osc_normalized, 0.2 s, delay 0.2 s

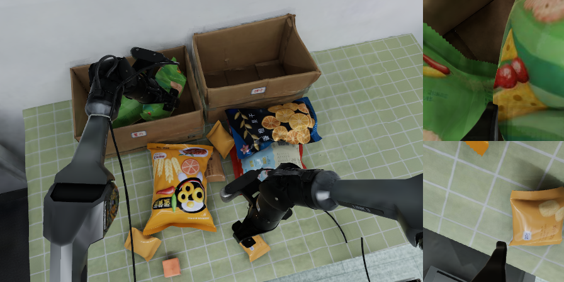R 202 -63 98, -12 11 -99, 39 -91 -15, 76. L 569 92 112, 25 -34 -91, -59 -80 14, 86. Camera 95 62 839, 41 -9 -91, -21 -98 0

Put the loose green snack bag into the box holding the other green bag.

[0.000, 0.000, 0.000, 0.000, 0.000, 0.000, -0.51, -0.003, 0.003, -0.003, -0.003, -0.004, 0.001, -0.95]
